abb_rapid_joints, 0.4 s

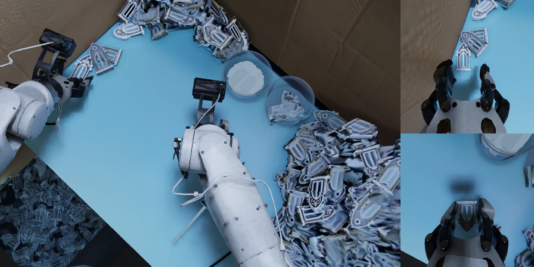R joints -42 -98 37 -54 -60 33 56, 513 80 32, 46 16 -87, 25 -97 -4, 48. L joints 75 -49 -74 -82 49 6 -37, 515 422 53, 70 4 -72, 0 -100 -5, 59. Camera 202 -20 1022, 28 11 -95, 37 -93 0
T_ROB_R: MoveAbsJ [-41.9,-98.2,36.6,-54.2,-60.1,32.9,56.4], vmax, fine, tool0;
T_ROB_R: g_MoveTo 48.1;
T_ROB_L: MoveAbsJ [74.8,-49.3,-74.0,-82.3,48.8,6.0,-36.6], vmax, fine, tool0;
T_ROB_L: g_MoveTo 59.4;

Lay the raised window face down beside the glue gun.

T_ROB_R: MoveAbsJ [-41.1,-99.8,35.9,-49.4,-60.7,32.0,54.4], vmax, fine, tool0;
T_ROB_R: g_MoveTo 5.1;
T_ROB_L: MoveAbsJ [73.2,-50.0,-72.4,-78.7,51.2,5.2,-34.6], vmax, fine, tool0;
T_ROB_L: g_MoveTo 60.1;
